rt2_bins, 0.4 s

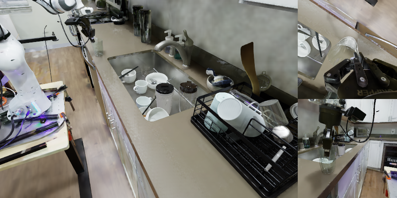R 418 280 104, 22 -6 -97, -52 84 -17, 9. Camera 298 -952 499, 33 71 -62, 91 -42 0

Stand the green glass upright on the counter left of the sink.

0 128 128 128 127 128 127 255
